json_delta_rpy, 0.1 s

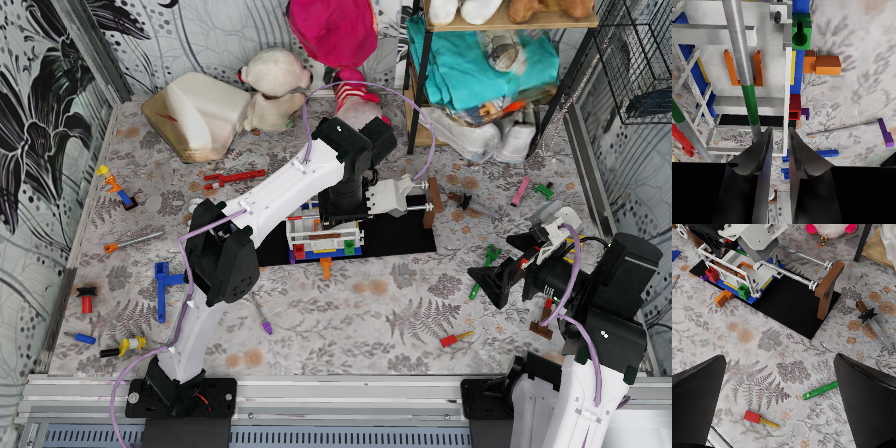R 180 -236 250, 73 63 -27, 64 -77 -7, 89. L 309 34 131, 2 -1 -100, -100 -8 -2, 12. Camera -157 -10 963, 49 3 -87, 1 -100 -3

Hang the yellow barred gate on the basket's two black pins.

{"right": {"position": {"x": 4.2, "y": -25.5, "z": -14.2}, "rotation": {"roll": -2.7, "pitch": 2.8, "yaw": -6.0}, "grip": 1.00}, "left": {"position": {"x": 0.1, "y": -0.2, "z": 5.5}, "rotation": {"roll": -0.2, "pitch": -0.1, "yaw": -0.1}}}
